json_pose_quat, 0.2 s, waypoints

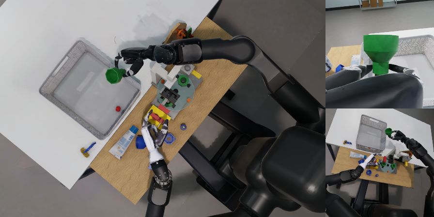R 623 31 254, 4 92 -39, 99 -8 -8, 26, tips -30 95 160, -34 141 175, -32 94 110, -52 98 108, -68 101 103. L 416 77 193, 0 -100 9, 100 0 -1, 57, tips -7 102 161, -6 181 165, 9 105 109, 27 109 111, 48 115 108. Camera 356 140 1351, 6 -8 -99, -81 -59 0
{"right": {"position": [0.623, 0.031, 0.254], "rotation": [0.400, -0.628, -0.548, -0.382], "gripper": 0.026, "thumb": [-0.030, 0.095, 0.160], "index": [-0.034, 0.141, 0.175], "middle": [-0.032, 0.094, 0.110], "ring": [-0.052, 0.098, 0.108], "little": [-0.068, 0.101, 0.103]}, "left": {"position": [0.416, 0.077, 0.193], "rotation": [0.520, 0.475, 0.480, -0.523], "gripper": 0.057, "thumb": [-0.007, 0.102, 0.161], "index": [-0.006, 0.181, 0.165], "middle": [0.009, 0.105, 0.109], "ring": [0.027, 0.109, 0.111], "little": [0.048, 0.115, 0.108]}}

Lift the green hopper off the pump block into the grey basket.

{"right": {"position": [0.629, 0.046, 0.238], "rotation": [0.395, -0.627, -0.556, -0.377], "gripper": 0.000, "index": [-0.034, 0.140, 0.175]}, "left": {"rotation": [0.520, 0.476, 0.483, -0.520], "gripper": 0.061, "thumb": [-0.007, 0.104, 0.161], "index": [-0.006, 0.179, 0.166]}}
